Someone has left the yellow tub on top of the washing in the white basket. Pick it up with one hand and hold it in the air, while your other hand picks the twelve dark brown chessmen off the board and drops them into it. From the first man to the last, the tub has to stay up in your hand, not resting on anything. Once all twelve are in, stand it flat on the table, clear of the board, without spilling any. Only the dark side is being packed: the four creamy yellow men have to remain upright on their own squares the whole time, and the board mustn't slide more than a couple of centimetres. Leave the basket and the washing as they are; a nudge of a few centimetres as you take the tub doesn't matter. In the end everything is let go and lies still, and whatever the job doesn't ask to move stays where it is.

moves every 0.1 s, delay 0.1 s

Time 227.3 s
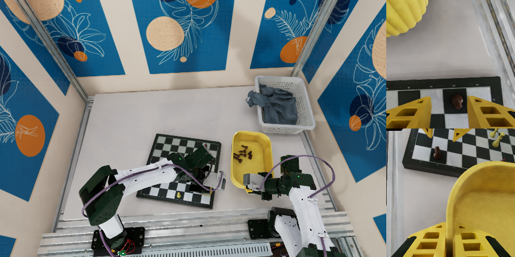C556 R545712323429567522509478597005 L512716324549587496477508403030

L498503500
L499502501
L500501502
L500501502
L501501502
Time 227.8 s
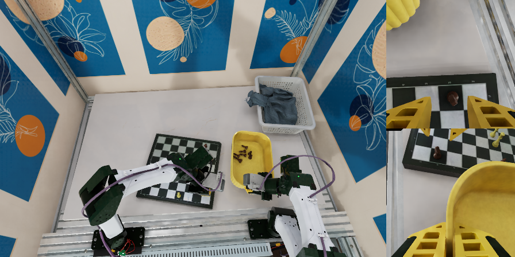C556 R545712323429567522509478597005 L511716324548588495477507403030

L501501502
L501501502
L501501502
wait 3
L500513500499500503500
L498525499497500506500
L498533499495500509500
L499536499495500509500
L500523500497500506491
L502509502499500502491
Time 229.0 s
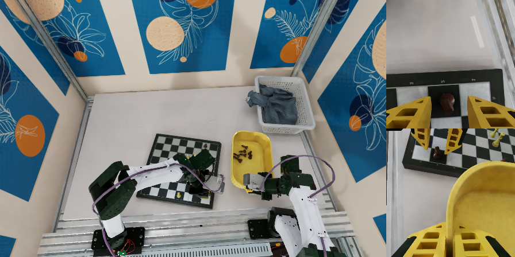C556 R545712323429567522509478597005 L509727323539591489477498403026

L504499503501500500495
L504498503
L503499502
L502500502
hold
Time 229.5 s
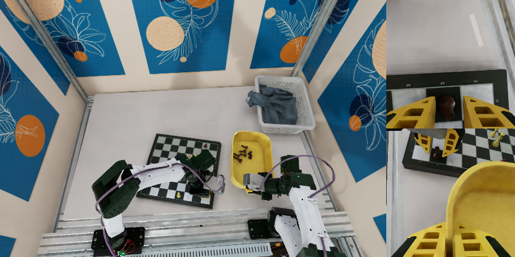C556 R545712323429567522509478597005 L510727323540591489477499403022

hold
hold
L499502499
hold
L499500499500500500479
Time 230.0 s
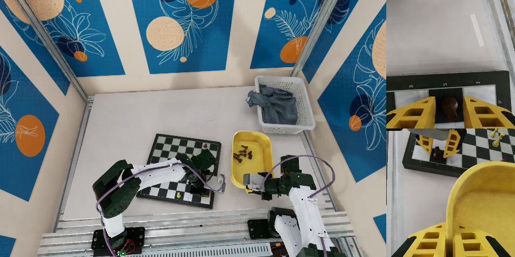C556 R545712323429567522509478597005 L510727324539591490477499403022

L500500499500500500479
L500500499500500500490
L499500499500500500490
L500500499500500500490
L500483499502500495490
L501465500505500491490
L505443503507499486490
L508424505508498482490
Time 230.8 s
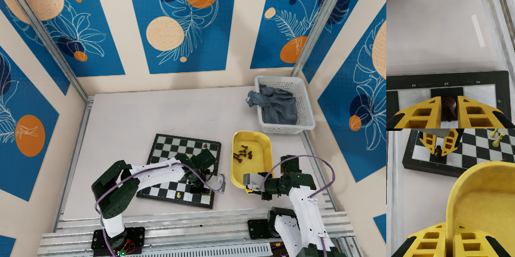C556 R545712323429567522509478597005 L511724324542590492477502403011

L515421510507497481490
L523424515506496481490
L529440519504496483490
L530454520502496485490
L527466518501497487490
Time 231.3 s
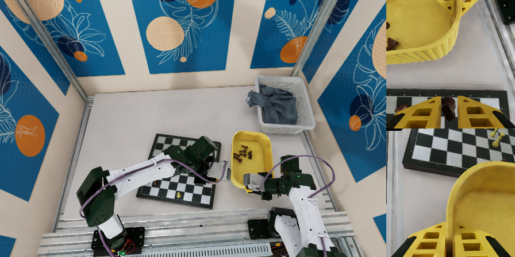C556 R545712323429567522509478597005 L519700330559581503482517403011

L532480521500498488490
L537489524501498488490
L540489526502498487490
L543487528503498484490
L546484530504498482490
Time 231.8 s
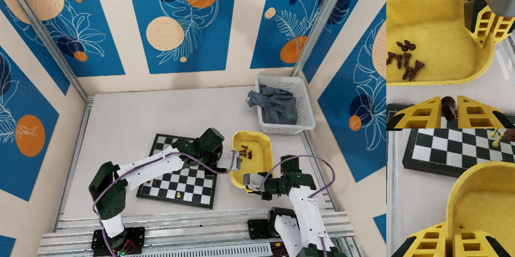C556 R545712323429567522509478597005 L529697338565576506487519403011

L542483528504498483490
L542487529504498483490
L541489528505498483490
L534488524504498484490
L531490522504499487490
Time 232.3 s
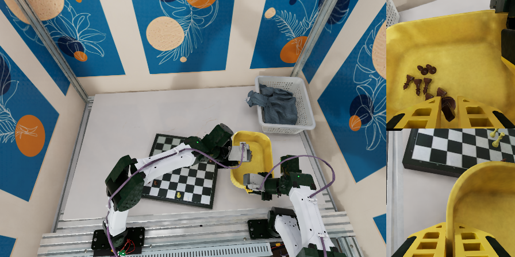C556 R545712323429567522509478597005 L542699347573568511493523403011

L528489520503500489490
L528488521503500490490
L521489516502501492490
L517492513502501493490
L515493511502501493490
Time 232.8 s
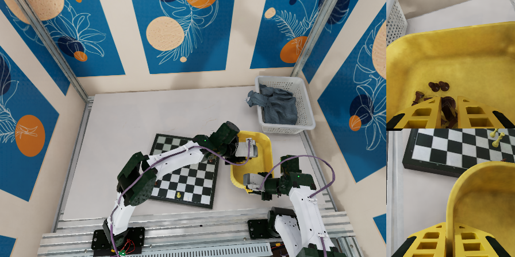C556 R545712323429567522509478597005 L549700352576564513495525403011

L514494511501501494490
L514494511501501494490
L514493511501501494490
L513494510501501494490
L513495510501501494490
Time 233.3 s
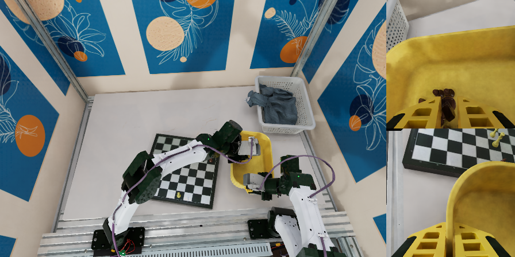C556 R545712323429567522509478597005 L553702355576563513496526404011

L510495508501501495490
L508494507501501495490
L507492506501501495490
L506491506501501494490
L506491506501501494490
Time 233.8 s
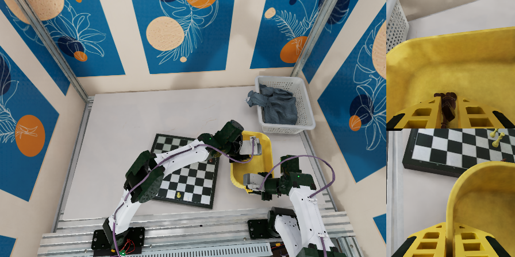C556 R545712323429567522509478597005 L554703355576563513495526404011

L506492506501501495490
L506493505501500495490
L505493504501500496490
L504495502
L502497501
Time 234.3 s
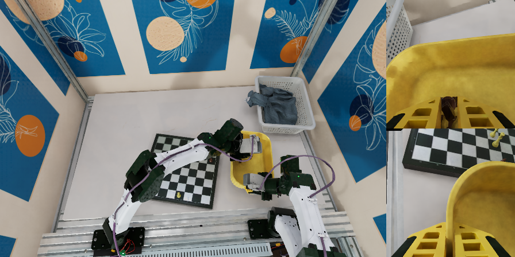C556 R545712323429567522509478597005 L555701357579560513496527404011

hold
hold
hold
hold
L493497504499498502520
L486493508498497503520
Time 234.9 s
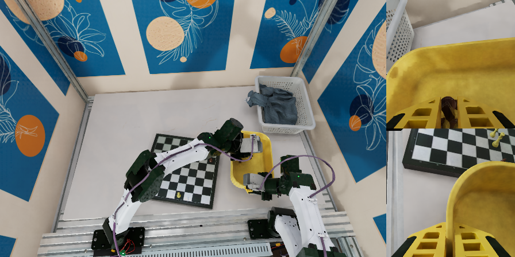C556 R545712323429567522509478597005 L556700357580559514496527404012

L476490513496493505516
L468489515494490508500
L462487514492488510500
L459481514492486510500
L456479514493485510500
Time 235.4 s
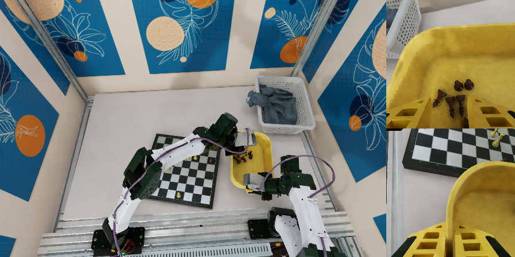C556 R545712323429567522509478597005 L548701365574565517505519402029

L452478514493484511500
L449477515493483511500
L448477517493482511500
L447484516492482512500
L445493515492482513500
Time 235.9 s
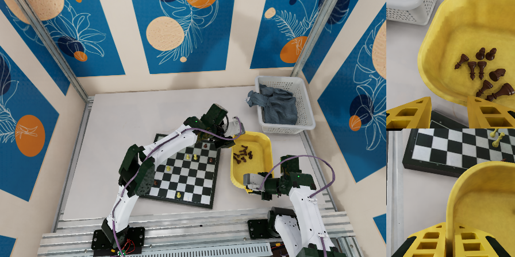C556 R545712323429567522509478597005 L535700373564574522521511403030

L454495507493485512500
L458504504493485512500
L461509504493485512500
L466508503494487511500
L468515503494488510500
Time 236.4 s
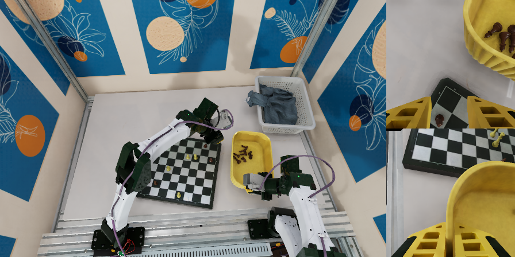C556 R545712323429567522509478597005 L521704379551583525539504408030

L472520501495490510500
L475524498495492509500
L478525495495494509500
L480526495496496508500
L483522497497498507500
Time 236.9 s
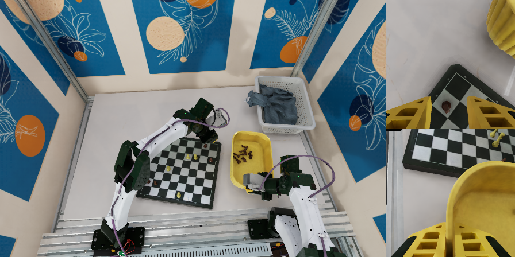C556 R545712323429567522509478597005 L516708381545585526546502411030

L485522497498498506500
L486521497499499506500
L487522496499499506500
L487520497499499505500
L487519498499499505500
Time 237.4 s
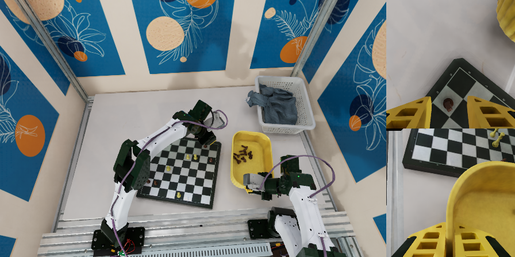C556 R545712323429567522509478597005 L514712381544586525547502412030

L487518497499500505500
L488515496499500505500
L490513494499500505500
L491512493499501505500
L490512493499501505500
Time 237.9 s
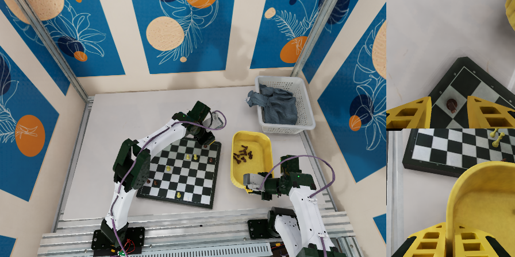C556 R545712323429567522509478597005 L513714382544586526548502412030

L490512493499501506500
L491509494499500505500
L494502497500501503500
L496500497
L497499497
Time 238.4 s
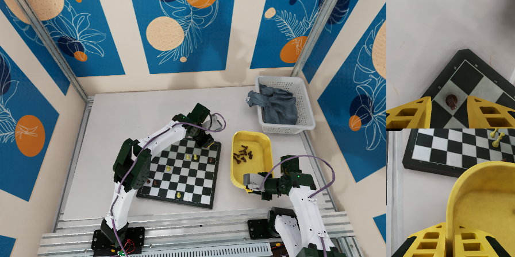C556 R545712323429567522509478597005 L511717381541588525548502412030

L497498497
L498498497
L498498497
L499497498
L500497499
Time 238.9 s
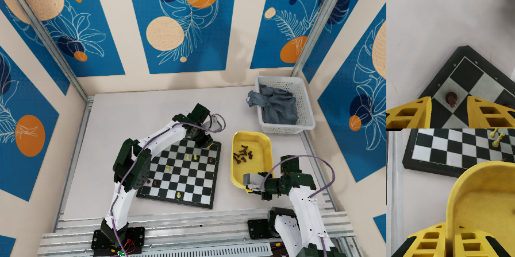C556 R545712323429567522509478597005 L510718381540588524548502412030

L500496500
L501496500
L501496500
L500508500499499501500
L499521499497500503500
L499530499495499505500
L499539499494500506500
L499538499494500506491
L500533499495500505491
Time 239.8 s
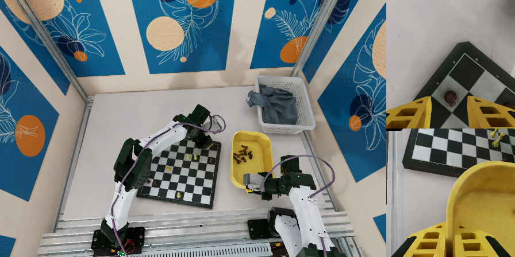C556 R545712323429567522509478597005 L510721380538590522548501412028

L501522500497500503495
L502515502
L502515502
L502515502
L502514502
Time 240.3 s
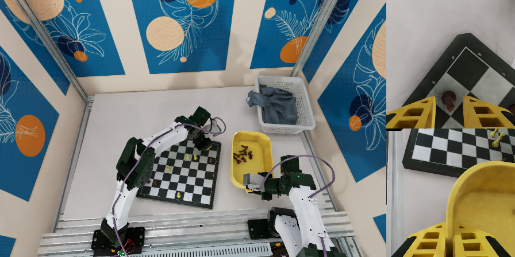C556 R545712323429567522509478597005 L509725380536591520548500412022

L502509502
L503501502
L503495503
L503495503
L502497501500500499479
